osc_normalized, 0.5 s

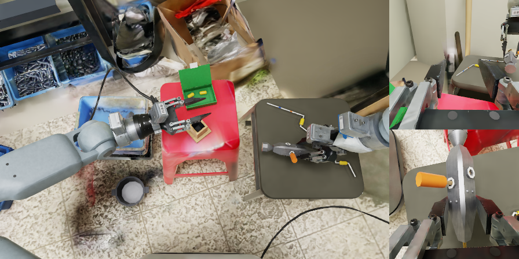R 344 -278 501, 4 42 -91, 99 -14 -2, 35. L 451 -15 570, 31 -95 0, -95 -31 0, 44. Camera 154 3 1285, 31 1 -95, 0 -100 -1

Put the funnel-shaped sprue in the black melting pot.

[0.311, 0.208, 0.125, -0.004, -0.008, 0.232, 1.00, 0.000, 0.000, 0.000, 0.000, 0.000, 0.000, 0.10]
